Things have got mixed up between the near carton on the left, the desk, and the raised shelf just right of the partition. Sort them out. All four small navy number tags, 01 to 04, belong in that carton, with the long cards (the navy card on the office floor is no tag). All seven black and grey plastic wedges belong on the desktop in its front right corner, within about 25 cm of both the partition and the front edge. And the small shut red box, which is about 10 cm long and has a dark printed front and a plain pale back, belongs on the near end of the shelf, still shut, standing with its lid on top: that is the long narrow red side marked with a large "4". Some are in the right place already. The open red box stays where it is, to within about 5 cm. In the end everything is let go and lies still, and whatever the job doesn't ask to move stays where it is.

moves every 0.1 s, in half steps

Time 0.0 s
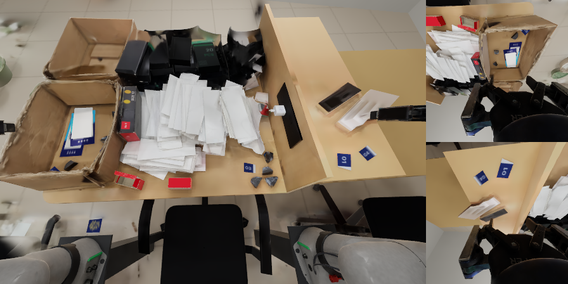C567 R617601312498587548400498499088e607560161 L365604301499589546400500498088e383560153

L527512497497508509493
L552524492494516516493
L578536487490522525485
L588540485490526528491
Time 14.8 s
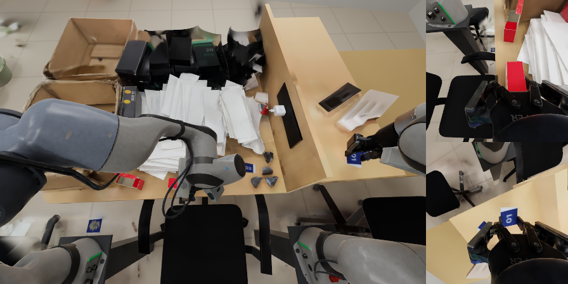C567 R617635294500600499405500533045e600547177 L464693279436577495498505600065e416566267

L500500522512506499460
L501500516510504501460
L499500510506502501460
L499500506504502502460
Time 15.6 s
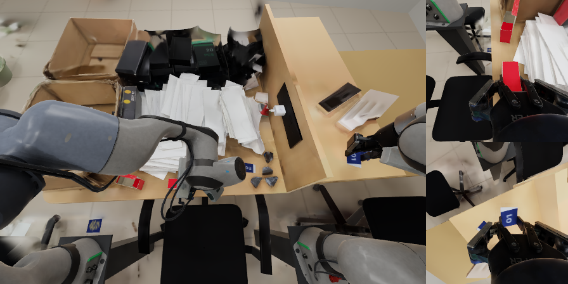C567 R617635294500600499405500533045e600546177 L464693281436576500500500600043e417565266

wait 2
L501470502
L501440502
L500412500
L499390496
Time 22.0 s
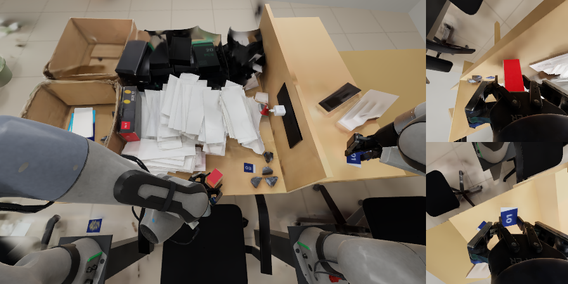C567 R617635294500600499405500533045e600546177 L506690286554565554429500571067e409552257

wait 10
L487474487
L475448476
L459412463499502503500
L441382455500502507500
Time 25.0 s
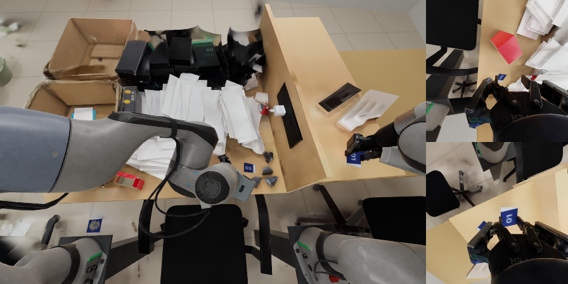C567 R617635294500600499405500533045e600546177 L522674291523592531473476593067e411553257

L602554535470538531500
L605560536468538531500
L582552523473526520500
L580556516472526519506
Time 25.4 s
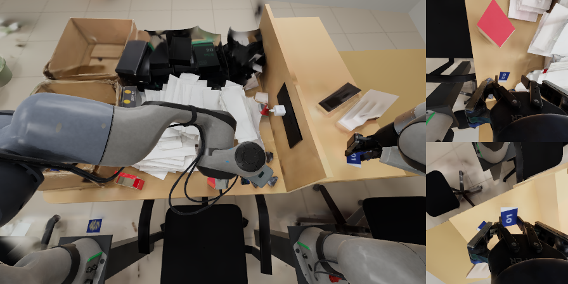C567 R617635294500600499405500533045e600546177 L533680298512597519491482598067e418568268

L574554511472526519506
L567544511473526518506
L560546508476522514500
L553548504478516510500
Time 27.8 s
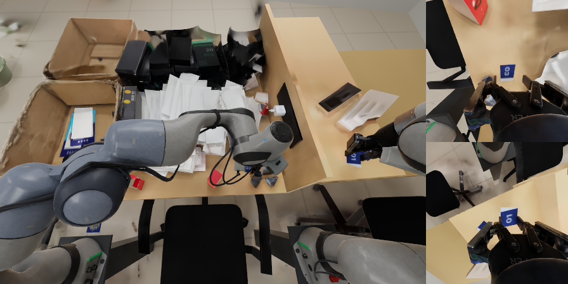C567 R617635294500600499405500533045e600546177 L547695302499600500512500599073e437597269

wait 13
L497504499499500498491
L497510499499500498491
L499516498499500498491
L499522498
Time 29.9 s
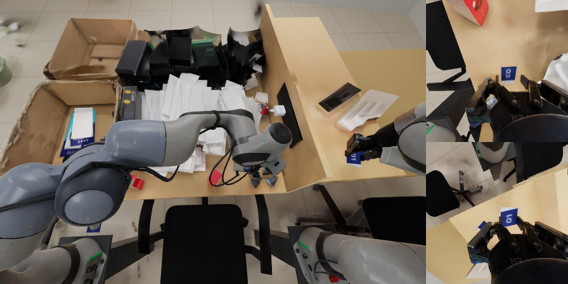C567 R617635294500600499405500533045e600546177 L546697301498600499513501599064e437597269

L507532503
L508530502
L509528503
L509528503
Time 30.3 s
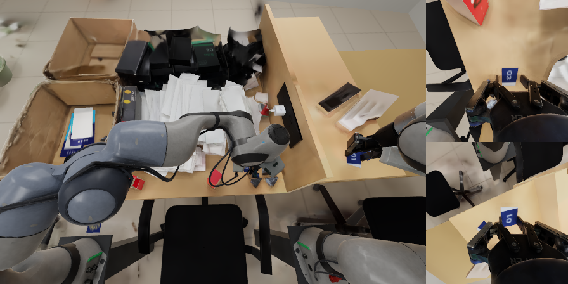C567 R617635294500600499405500533045e600546177 L546699301498600499513501599064e437598269

L511528505
L511530505
L511530505
L512530504
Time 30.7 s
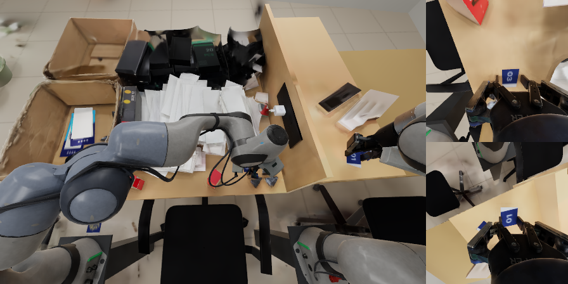C567 R617635294500600499405500533045e600546177 L546701301498600499512502599064e437599269

L512530504
L512534504
L512538504
L512542504
L500500500500500500500
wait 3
L500500500500500500460
L500500500500500500460
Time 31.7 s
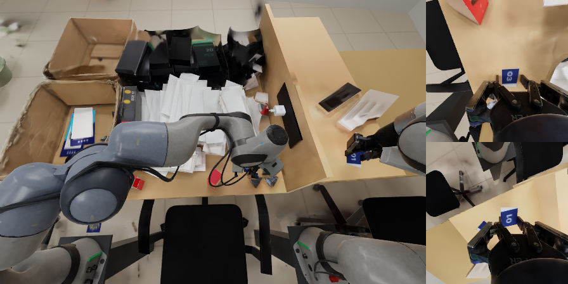C567 R617635294500600499405500533045e600546177 L546700301498600499512501599055e437599269

L500502500500500500460
L501502497500500500460
L501506497500500500465
L501506497499500498465
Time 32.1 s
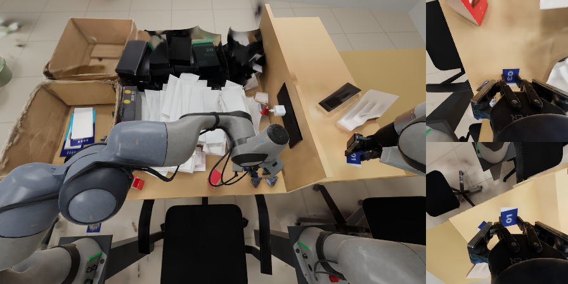C567 R617635294500600499405500533045e600546177 L546700302498600499512501599034e437598269

L501506497499500498465
L501506497
L501506497
L501506497
L501506497
L501460497
L501416497
L499418498
L491434501
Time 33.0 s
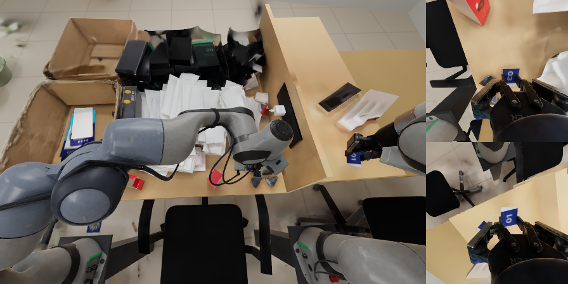C567 R617635294500600499405500533045e600546177 L547692301500600499512501599034e436596269

L488464501
L487488499
L489498498
L493498500
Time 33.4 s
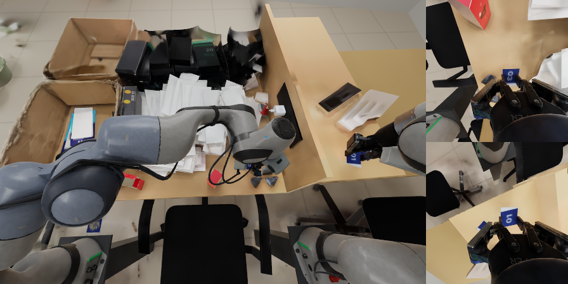C567 R617635294500600499405500533045e600546177 L546690301499600499512501599034e436593269

L496496501
L498492501
L500492500
L500494500
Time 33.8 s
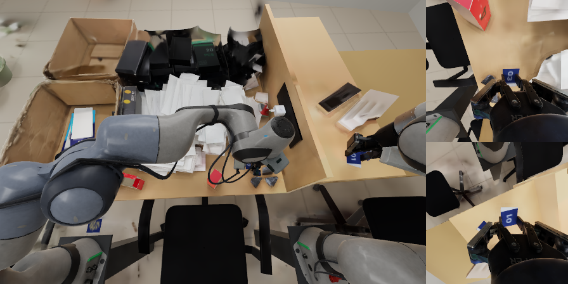C567 R617635294500600499405500533045e600546177 L546690301499600498512502599034e435593269

L500496500
hold
hold
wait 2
R485474496500498500490 L473488506
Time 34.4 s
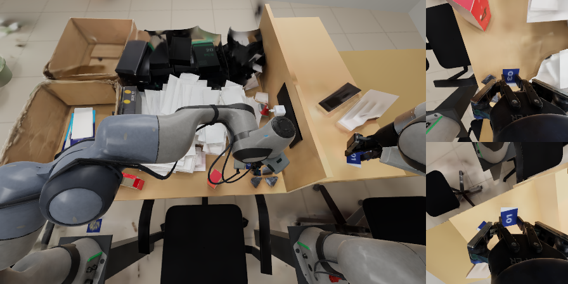C567 R617635294500600499405500533045e600546177 L546689301499600498512502599034e435592269

R469450489500496500490 L447474511500498500490
R469450489 L448474513
R451440487503494501490 L438466515502496499490
R435436481505494504490 L432462514501494497490
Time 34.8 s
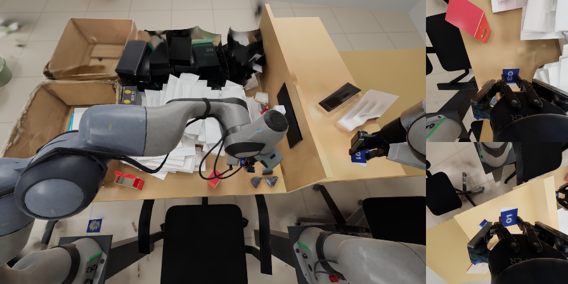C567 R615628293502600497405503530045e600547176 L537685304497600498512503599034e429586272

R422430477504494507490 L429462509502494496490
R407434475506496508490 L423460510502492496490
R399440474506496508490 L418458511504492495490
R396450473504496507490 L420458510504490495490
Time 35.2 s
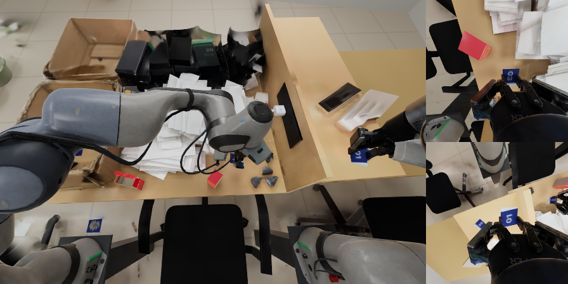C567 R606619290501600497404502526045e601550172 L525680306497600497510503599034e419577274

R390466472504496507490 L419456508504490495490
R386480472504496507490 L419456508504490495490e431418476
R386490472504496507490 L422456509504490495490e434420469
R386500472504496507490 L420456510506492494490
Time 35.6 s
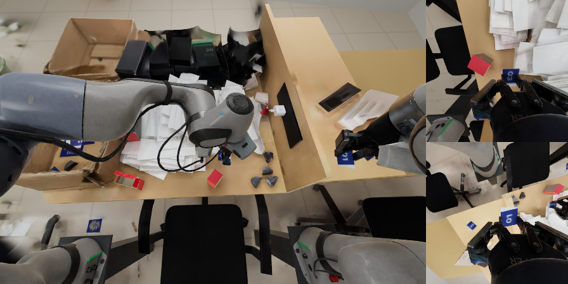C567 R591616287501600497403502523045e602551170 L512675307497600496506504600035e408567273

R388508471503498505490 L421454511506494494490
R389512470503498505490 L422454513506494494490
R390518472504498507490 L422454513506496494490
R390522472504498507490 L423454515506496494490
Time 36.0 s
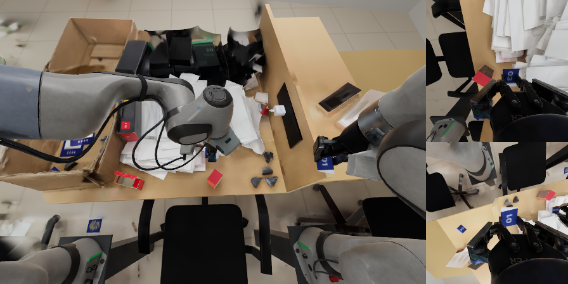C567 R577617284502600497402503520045e603552169 L499670308497600496502504600035e399558268

R394526477504498507490 L425454514506496494490
R395532478504500507490 L425454514507496493490
R394540481504500507490 L426454515507496493490
R395544483503500508490 L427454517507494493490
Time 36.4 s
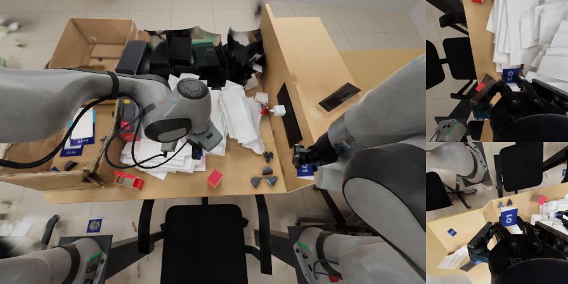C567 R564620280503600499402503517045e604552169 L485666309498600494500506600035e390550262

R394548484503498508490 L426452518510494493490e474438409
R394550484500498507490 L425452521510496493490e483438398
R395552486498500508490 L426452522513496494490
R395552486498500508490 L423450525514496496490
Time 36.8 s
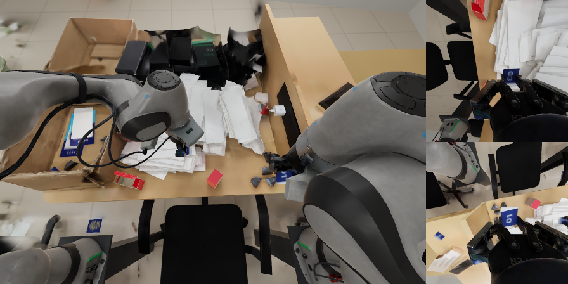C567 R551626278503600500401503514045e603551171 L472662309500600492496508600035e386543251

R392552485498500508490 L423450525515496497490
R392550485498500508490 L422452527515496497490
R389548485497500509490 L422452530516496499490
R389548485496500508490 L418454535518496502490
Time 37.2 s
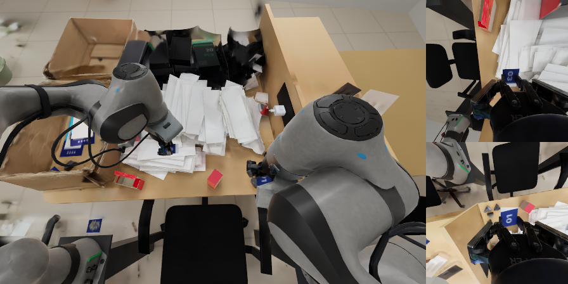C567 R538633276503600501401503512045e601547176 L459659309505599488493512599035e389537235

R390546486496500508490 L417454538523496506490
R389548485496500508490 L417448538522498507490
R388550483494500509490 L421442533521498506490
R391548483494500509490 L429438530517498503490
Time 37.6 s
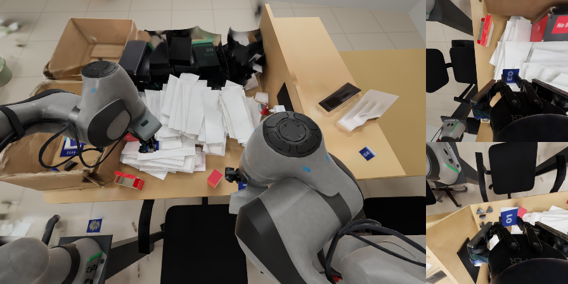C567 R525639274504600502400504509045e598543184 L443657311503600493489508599035e400536219

R391550483494502509490 L431440526514500500490
R394550484496502508490 L433442522512500499490
R397550486496502508490 L435444521511500498490
R400550487496502508490 L434446520509500499490
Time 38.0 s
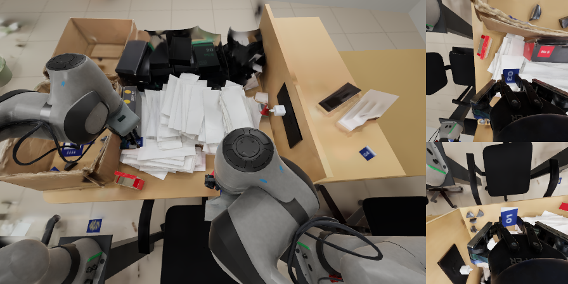C567 R512646271502600501400502507045e593539193 L429653313503600494485506599035e402537211

R401550489496502505490 L434446520509500499490
R404550489498500504490 L436448519509500499490
R401552489 L434450517509500499490
R399552488496500505490 L433450515509500499490
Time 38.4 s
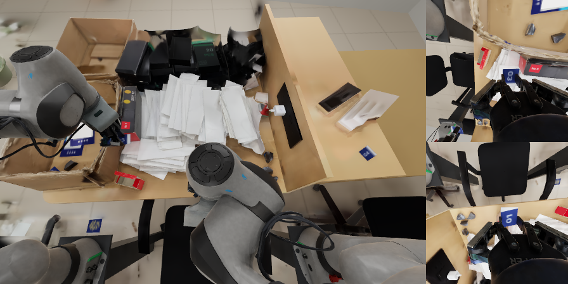C567 R500654269503600503400503505045e587537207 L416650314503600494482507598035e402537208

R400552487494500506490 L433452515509500499490
R402550490491500508490 L430456517509500499490
R417540490486502512490 L454460518509502499490
R410544487481502515490 L450464519507500500490
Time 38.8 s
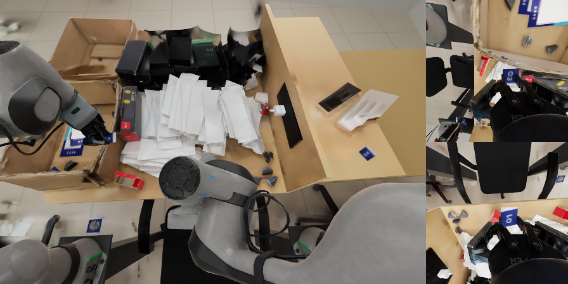C567 R491659270505600508400505503045e585536228 L406648314504600494480506598035e402537206

R410552487482502512490 L444464520508500502490
R409564493486500507490 L428470521508498502490
R409572493489500505490 L416474522507498503490
R413572500489500502490 L412478522508498504490
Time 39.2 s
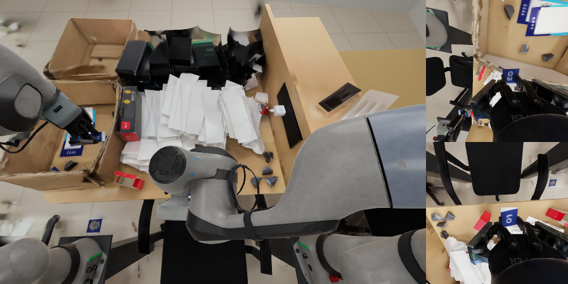C567 R479667273501600502400501501045e582544254 L394647314507600495475506597035e401536207

R418572511493500500490 L410490523506498506490
R425574521496498501490 L411500525506500508490e473492520
R429574523 L414510530507500510490
R436580523 L422528535507498507490
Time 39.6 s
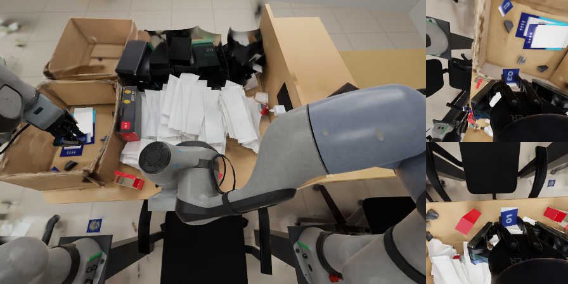C567 R470677279500600501400500499045e573554265 L381649313505600496471506595035e399536209

R439584521494500499490 L427544539507498507490
R444584518 L433550540506498506490
R457582507 L441560541506500506490
R466580499 L447568542506500506490
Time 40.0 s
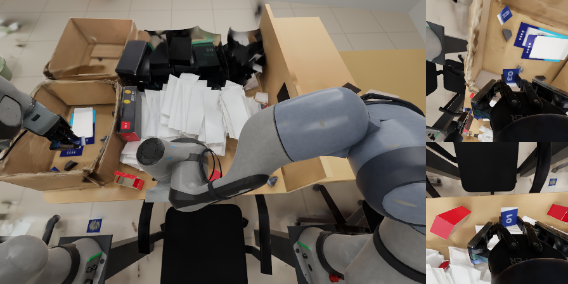C567 R464688284501600500400501499045e567563271 L371658314504600497466504594035e395535215

R473574492 L454568543506500506490
R477562487 L464576543504498507490
R479554483 L471580543504496507490
R481546482 L480580547506496506490
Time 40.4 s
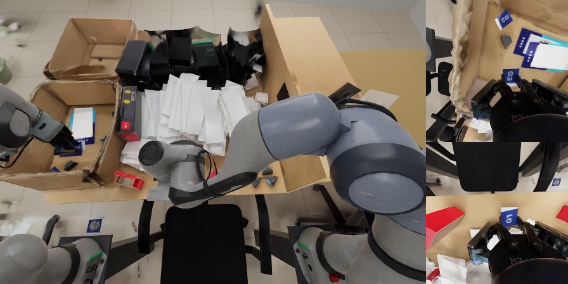C567 R463696285502600499400502498045e563569274 L364671314501600497463504593035e387535224

R482532481 L488584547507498503490
R482520481 L493584548507498503490
R482512481 L498580547507498503490
R484510479 L503572548507498500490
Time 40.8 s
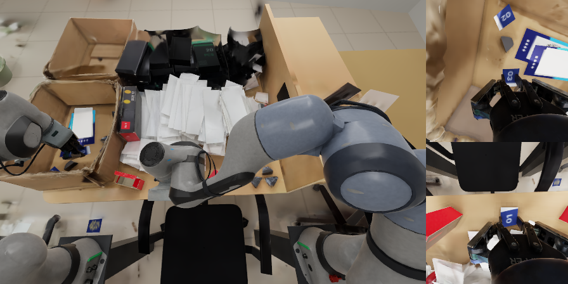C567 R463698286502600499400502498045e562570274 L362684314500600496461504592035e376536234

R484510479 L506560549507500500490
R486510478 L503548548507502500490
R490510481 L501536549508502502490
R494508487 L504524553510502501490
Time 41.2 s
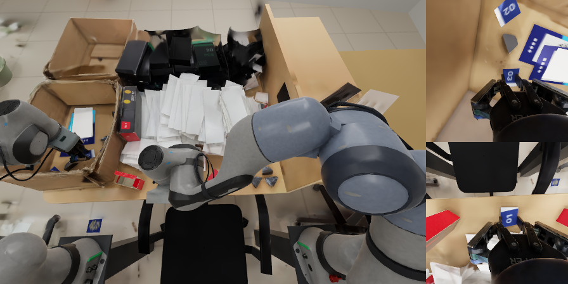C567 R461699283501600499400501499045e561571274 L361692313500600496460504592035e368539240

R498506494501500502517 L508518555510502501490
R503502501501500502517 L509516554508502502490
R504500502500498500517 L509516554508502502490
R504498499500498500512 L509516554508502502490
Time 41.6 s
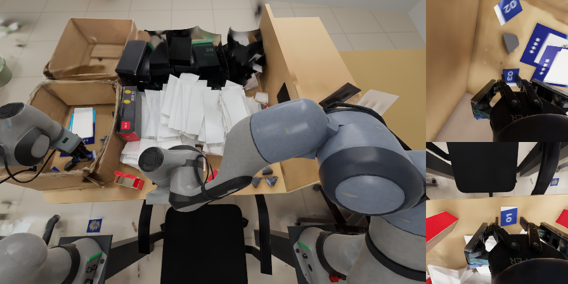C567 R461700283500600499400500499062e560571274 L361694313500600496460504591035e366540242

R504498499 L509518554508504502490
R504498499 L509514554508504502490
R504498499 L509510554507502500490
R504498499 L509504554509502499490
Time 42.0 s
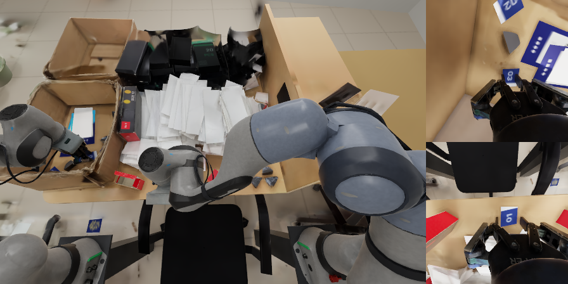C567 R461700283500600500400500499062e560571274 L361697313500600496460504592035e364541245

R504496499 L508502552510502501490
R503496501 L508500552508502502490
R503496501 L507500551508502502490
R503496501 L509502542507504500490
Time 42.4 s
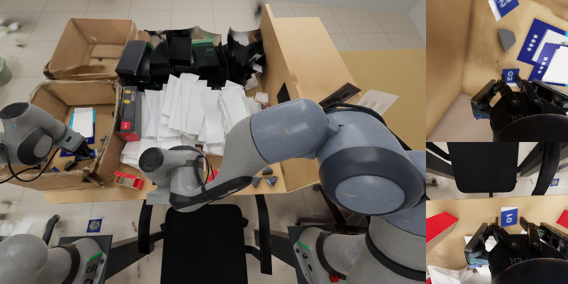C567 R461700283500600499400500499062e560571274 L361696316500600498460502592035e364542245

R503496501 L507504529
R503496501 L503504515
R503496501 L499502503
R502496499
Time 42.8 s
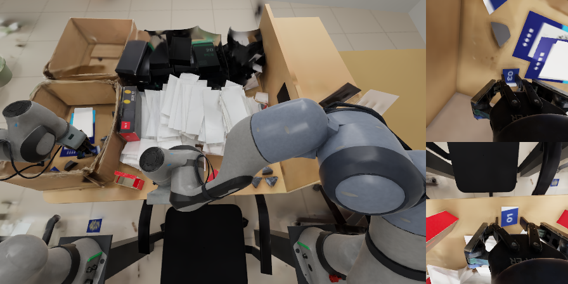C567 R461700283500600499400500498062e560571274 L362697320500600500461501592034e362543248

R502496499 L498496497
R501496497 L498494497
R502496499 L498494497
R502496499 L498494497
L498496497
L498496497
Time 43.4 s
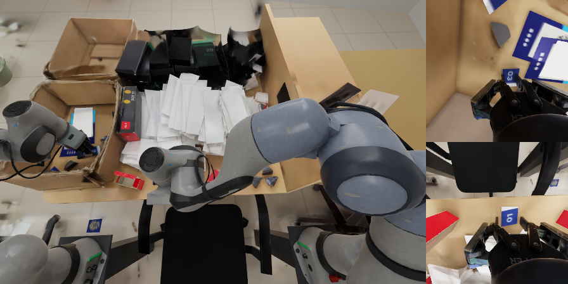C567 R461700283500600500400500498062e561571274 L362697320500600500461501592034e362543248

L498496497
L498496497
L498496497
L498496497
L498496497
L499496496
L499498496
L501498494
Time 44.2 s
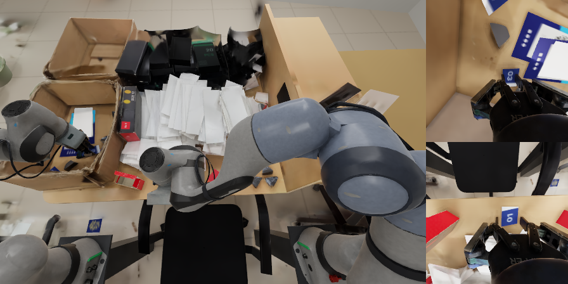C567 R461700283500600500400500498062e561570273 L362697320500600500461500592034e363543247

L501500494
L501500494
hold
hold
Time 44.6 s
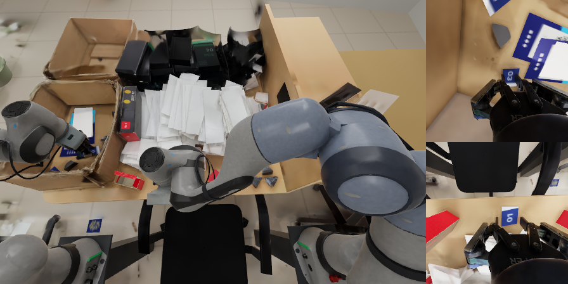C567 R461700283500600500400500498062e561570273 L362697319500600500461500592034e363543247

hold
hold
hold
L501500502500500500525
L501500502500500500525
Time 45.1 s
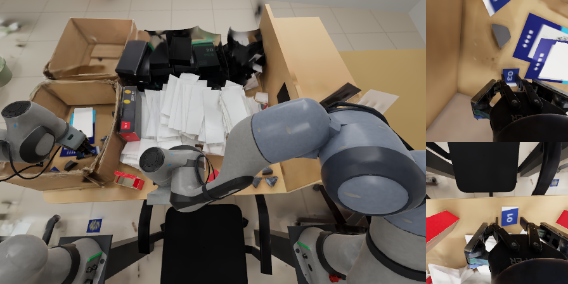C567 R461700283500600500400500498062e561570273 L362697319500600500461500592038e363543247

L501500502500500500525
L501500502500500500519
L501500502500500500507
hold
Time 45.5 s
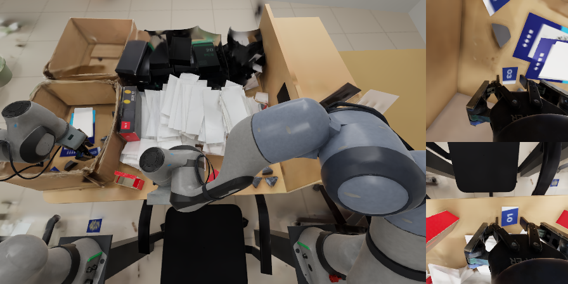C567 R461700283500600500400500498062e561570273 L362697319500600500462500592060e363542247

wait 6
R500470500 L500480500
R500440500 L498458501
R509412503502502499500 L497450499497494499500
R523396506503502498500 L493450493496492501500
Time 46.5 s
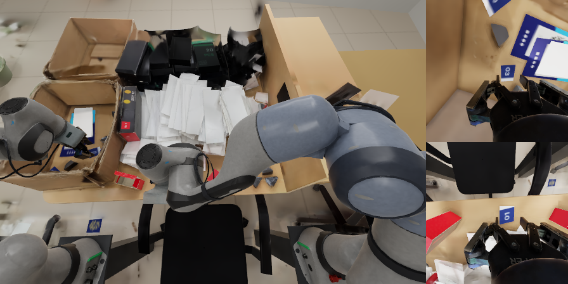C567 R460693283499600498400499501062e563567272 L362693321499600500460499592060e365541245

R536392507 L493456490494490499500
R538424506 L496470491496494498500
R552434506502500496500 L497480488495490496500
R563440504501504497500 L497486488494484494500
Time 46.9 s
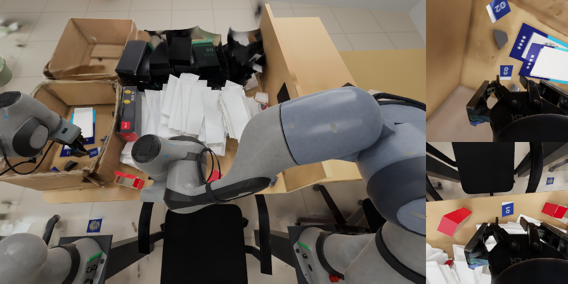C567 R464680283500600499400500503062e568559268 L361688320498600499456500590060e369539241

R569436507501504497500 L494486487493480493500
R579430510502506499500 L495488489493476493500
R586426510503506498500 L494488492491474494500
R589428511503506498500 L495488496491472494500
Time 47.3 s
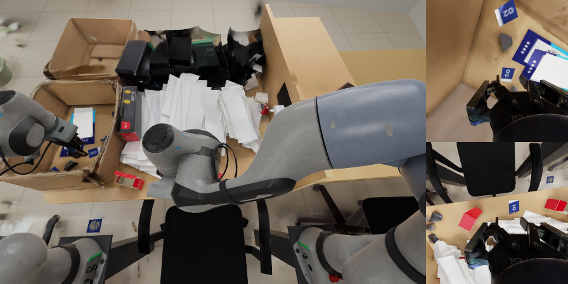C567 R473671284500600496400500509062e576551262 L359687318499600496447503585060e370538240

R591430511505508497500 L497488499491470494500
R593432513506508498500 L497490502494470494500
R590434513508508497500 L494490502494472494500
R592434516508508497500 L494490502493472493500
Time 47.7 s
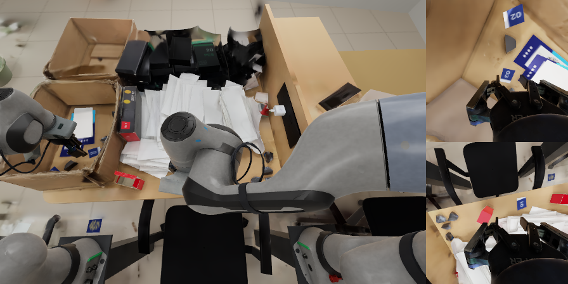C567 R485663284500600494401501515062e584542250 L358686317500600493437505578060e370538239

R592434516509508496500 L493490500491470494500
R591434519511508498500 L491490501491470494500
R591434519511510498500 L494492502491470494500
R594432519512510497500 L494494502491470494500
